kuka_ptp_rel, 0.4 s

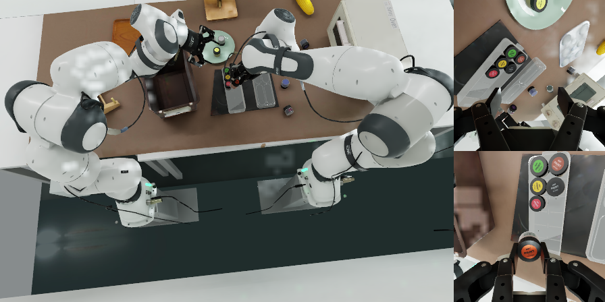R joints 17 -16 17 -143 35 135 9, 359 -81 140, -3 41 -91, 4 -91 -41, 34. L joints -4 -1 -34 -127 -57 143 -39, 473 1 177, 7 -66 -74, 71 -49 51, 77. Camera -209 7 1086, 28 -2 -96, -10 -99 -1

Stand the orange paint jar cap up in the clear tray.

R: PTP_REL {A1 -2.02, A2 7.09, A3 6.57, A4 5.91, A5 -21.65, A6 -3.86, A7 20.01}
R: GRIP(0.0)
L: PTP_REL {A1 -4.37, A2 8.98, A3 3.01, A4 9.98, A5 26.01, A6 -2.57, A7 -8.33}
L: GRIP(76.6)
